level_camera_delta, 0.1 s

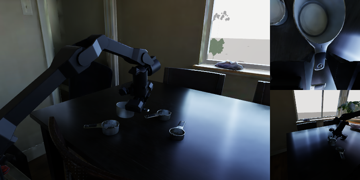R 25 330 715, 3 97 26, 34 -25 91, 21. Camera 405, 0 32 95, 100 0 0

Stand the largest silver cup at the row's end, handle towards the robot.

R484502507498513504489
